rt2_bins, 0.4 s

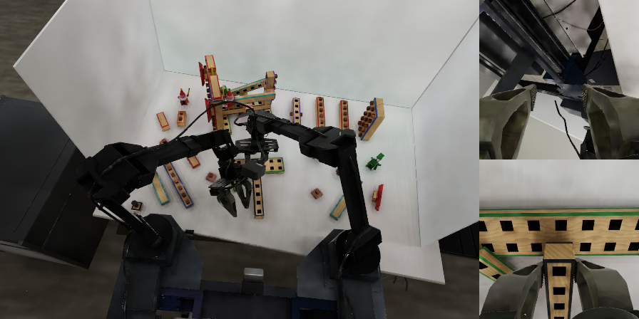R 329 0 54, -23 -3 -97, 11 -99 0, 31. L 89 44 217, -66 -31 -68, 71 -56 -43, 47. Camera -197 31 996, 50 3 -87, 7 -100 1

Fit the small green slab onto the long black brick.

0 128 128 128 128 128 128 255 135 134 111 142 113 122 75
